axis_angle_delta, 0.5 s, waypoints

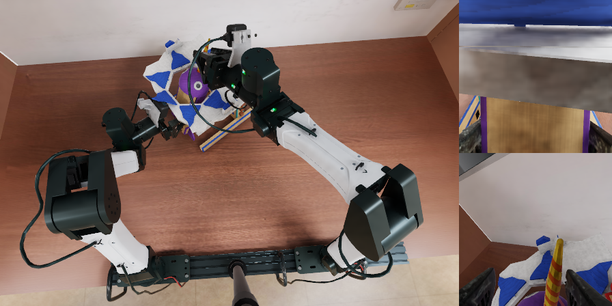R 485 59 312, 78 61 -13, 50 -74 -44, 49. L 444 153 133, 56 -82 -10, -82 -57 1, 63. Camera 72 31 786, 32 -2 -95, -7 -100 0

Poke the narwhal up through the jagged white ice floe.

right position: 0.1 0.3 -3.0; rotation: -0.49 0.87 0.00 3.5; gripper: 5.0
left position: 0.4 0.3 0.2; rotation: 0.31 -0.33 0.89 1.6; gripper: 2.2
